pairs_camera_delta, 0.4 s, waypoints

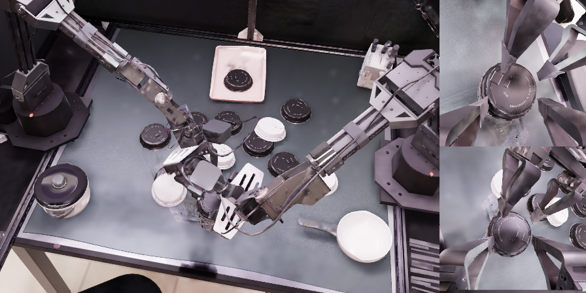R 2 115 1022, -40 7 91, 46 -85 27, 54. L -28 90 1047, 39 87 31, -44 47 -76, 53. Camera 982, 0 -60 -80

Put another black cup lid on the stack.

R: position x=+6 y=-38 z=-10 rotation rx=-0.5 ry=+0.1 rz=+1.1 | L: position x=-16 y=-69 z=+13 rotation rx=+0.0 ry=+0.8 rz=+0.2 grip=+1
